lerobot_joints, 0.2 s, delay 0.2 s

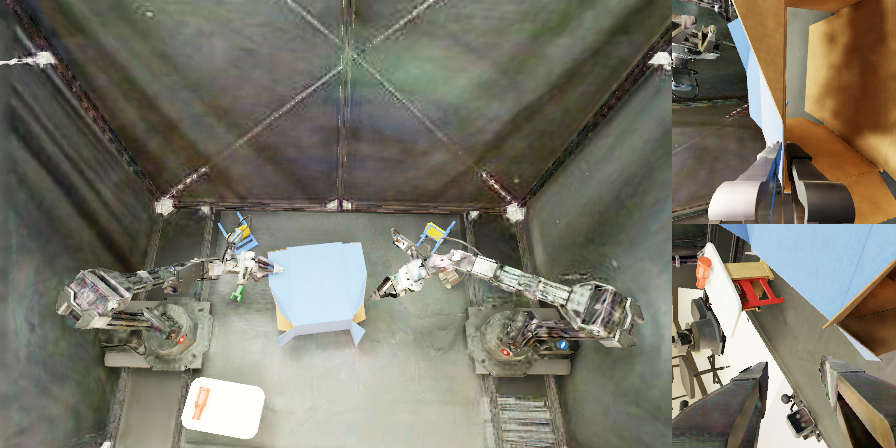R joints -32 -20 43 69 44 -12, 64 -90 233, -25 82 -52, 31 -45 -84, 26. L joints 54 -13 69 -120 52 60, 154 171 154, 14 -95 -30, -4 29 -96, 2. Camera -234 23 1239, 44 -1 -90, 2 -100 1
{"right_j1.pos": -32.2, "right_j2.pos": -19.6, "right_j3.pos": 42.5, "right_j4.pos": 69.1, "right_j5.pos": 43.6, "right_j6.pos": -11.7, "right_grip.pos": 49, "left_j1.pos": 54.5, "left_j2.pos": -12.5, "left_j3.pos": 69.4, "left_j4.pos": -119.7, "left_j5.pos": 52.1, "left_j6.pos": 59.9, "left_grip.pos": 4}

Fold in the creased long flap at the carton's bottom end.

{"right_j1.pos": -30.4, "right_j2.pos": -15.9, "right_j3.pos": 31.2, "right_j4.pos": 45.9, "right_j5.pos": 48.2, "right_j6.pos": 22.9, "right_grip.pos": 50, "left_j1.pos": 54.5, "left_j2.pos": -12.5, "left_j3.pos": 69.4, "left_j4.pos": -119.7, "left_j5.pos": 52.1, "left_j6.pos": 59.9, "left_grip.pos": 0}
